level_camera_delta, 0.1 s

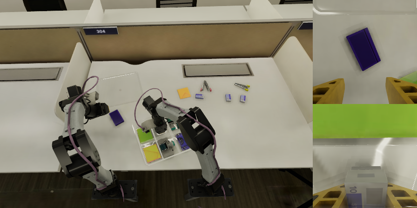R 1 898 403, 2 100 -1, -36 1 93, 28. L -299 773 442, 25 88 40, 93 -34 15, 44. Camera 915, -2 84 54, 100 2 0

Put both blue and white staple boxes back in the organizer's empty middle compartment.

R500500500500500500497 L500500500500500500501
